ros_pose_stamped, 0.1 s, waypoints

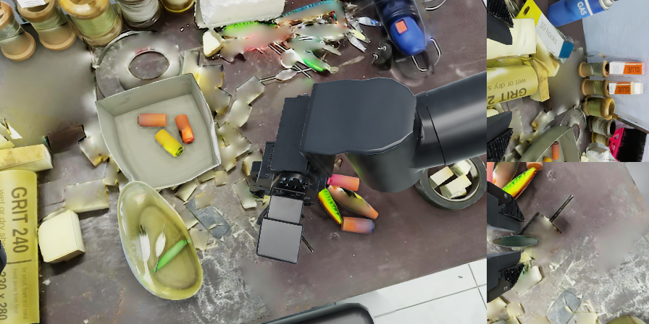R 329 -110 30, 0 1 -100, 46 89 0, 26. L 374 331 144, 79 -22 -57, -26 -96 0, 82. Camera 167 -3 767, 30 -8 -95, -26 -97 0
right_pose: {position: {x: 0.3287, y: -0.1100, z: 0.0304}, orientation: {x: -0.235, y: -0.972, z: -0.002, w: 0.002}}
right_gripper: {position: 0.0258}
left_pose: {position: {x: 0.3736, y: 0.3307, z: 0.1437}, orientation: {x: 0.878, y: -0.117, z: 0.461, w: 0.062}}
left_gripper: {position: 0.0824}

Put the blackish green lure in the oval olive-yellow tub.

right_pose: {position: {x: 0.3284, y: -0.1112, z: 0.0158}, orientation: {x: -0.236, y: -0.972, z: -0.001, w: 0.001}}
right_gripper: {position: 0.0269}
